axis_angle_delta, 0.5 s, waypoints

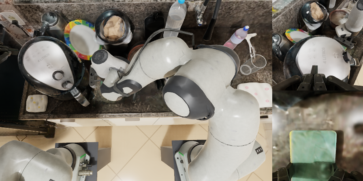R 392 113 10, -1 -1 -100, 100 1 -1, 70. L 410 436 392, 33 -47 -82, -82 -58 0, 1. Camera 71 -21 974, 29 -1 -96, -2 -100 0

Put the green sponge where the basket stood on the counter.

right position: 0.1 0.5 -0.2; rotation: 0.79 -0.22 -0.58 0.8; gripper: 3.0
left position: 0.0 0.0 0.0; gripper: 0.0
